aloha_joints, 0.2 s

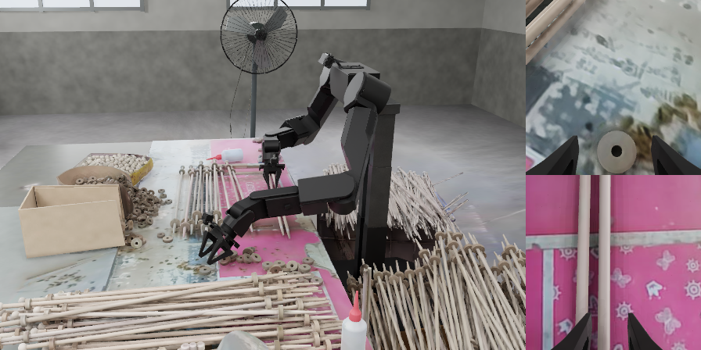R joints -17 36 44 -104 -37 45 60, 279 -89 45, 2 51 -86, 100 -2 1, 25. L joints 28 -39 -34 70 55 38 -27, 541 470 51, 67 36 -65, 47 -88 -1, 51. Camera 508 1850 811, -9 -93 -34, -100 10 0
[0.482, -0.686, -0.599, 1.215, 0.964, 0.663, -0.479, 0.51, -0.291, 0.629, 0.765, -1.814, -0.649, 0.786, 1.039, 0.25]

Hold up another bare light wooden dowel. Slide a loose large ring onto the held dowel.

[0.483, -0.674, -0.597, 1.188, 0.967, 0.649, -0.464, 0.50, -0.282, 0.634, 0.763, -1.806, -0.630, 0.794, 1.018, 0.26]
